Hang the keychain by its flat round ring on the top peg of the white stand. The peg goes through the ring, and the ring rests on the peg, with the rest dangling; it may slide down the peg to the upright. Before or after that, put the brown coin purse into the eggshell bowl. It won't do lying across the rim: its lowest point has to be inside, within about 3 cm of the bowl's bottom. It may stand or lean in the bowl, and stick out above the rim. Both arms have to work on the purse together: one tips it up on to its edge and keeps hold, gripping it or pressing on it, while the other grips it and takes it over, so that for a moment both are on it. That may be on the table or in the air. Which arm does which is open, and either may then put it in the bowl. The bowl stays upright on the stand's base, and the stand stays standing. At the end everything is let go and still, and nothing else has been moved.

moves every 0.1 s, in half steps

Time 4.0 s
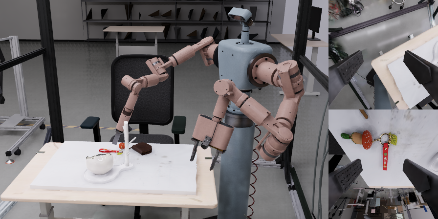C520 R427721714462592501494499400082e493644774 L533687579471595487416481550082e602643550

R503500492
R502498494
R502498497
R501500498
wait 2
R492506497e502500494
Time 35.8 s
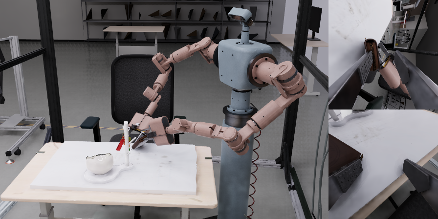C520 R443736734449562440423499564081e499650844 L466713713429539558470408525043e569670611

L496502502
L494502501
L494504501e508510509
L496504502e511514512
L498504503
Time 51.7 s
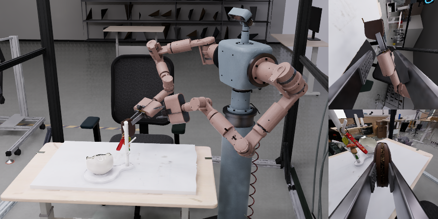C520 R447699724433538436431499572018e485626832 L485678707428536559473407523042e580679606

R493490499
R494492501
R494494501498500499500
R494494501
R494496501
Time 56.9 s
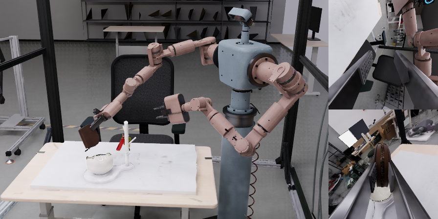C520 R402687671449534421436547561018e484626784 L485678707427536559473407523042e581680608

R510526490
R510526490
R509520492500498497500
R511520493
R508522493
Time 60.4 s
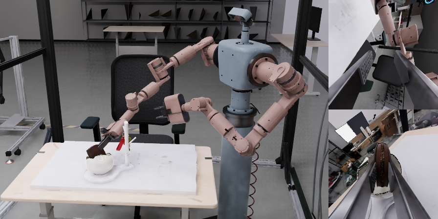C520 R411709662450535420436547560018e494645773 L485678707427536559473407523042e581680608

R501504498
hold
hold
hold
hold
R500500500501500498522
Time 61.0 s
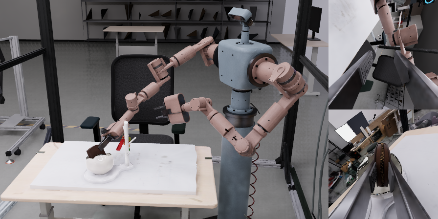C520 R412710662451535420436548560025e495645772 L485678707427536559473407523042e581680608

R501500498501500498522
R501500498502498501507
hold
hold
hold
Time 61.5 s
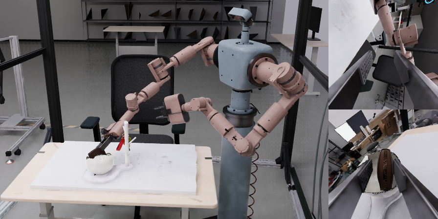C520 R412710662451536420436547560039e494644773 L485678707427536559473407523042e581680608

R490484510
R481468518
R474458526
R472454532
R475448539500500503521
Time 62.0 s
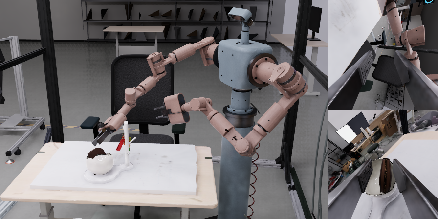C520 R408701667452536420436548560046e489637780 L485678707427536559473407523042e581680608

R477444545500500503521
R473440553502500501506
R472434557
R483458535
R491486511
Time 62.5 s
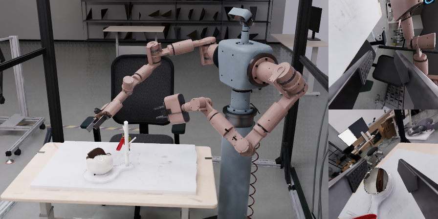C520 R402688678450535421436547561059e482624791 L485678707427536559473407523042e581680608

hold
hold
hold
hold
hold
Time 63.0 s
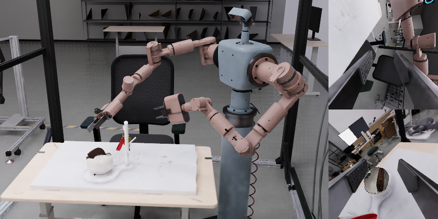C520 R402688678451535420436547561059e482624791 L485678707427536559473407523042e581680608

hold
hold
hold
hold
hold
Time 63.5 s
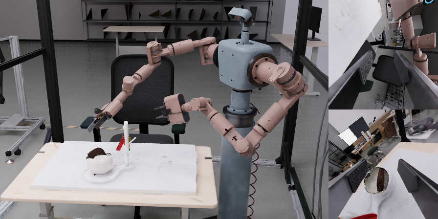C520 R402688678451535420436547560059e482624791 L485678707427536559473407523042e581680608

hold
hold
hold
hold
hold
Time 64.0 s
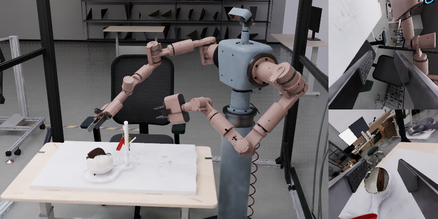C520 R402688678451535420436547560059e482624791 L485678707427536559473407523042e581680608

done
